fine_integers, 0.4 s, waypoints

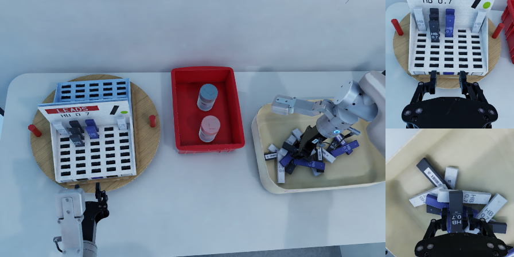R 551 -173 52, -9 13 -99, 87 -47 -14, 30. L 427 356 153, 85 8 -51, 10 -100 0, 35. Camera 300 203 868, 35 -10 -93, -3 -99 10
55051,-17282,5209,-25670,-15154,175,3029,42666,35603,15335,-26894,-1288,-15254,3542

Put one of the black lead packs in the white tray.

54851,-17275,4809,-25579,-15098,130,932,42732,35498,15400,-26888,-1290,-15251,3642
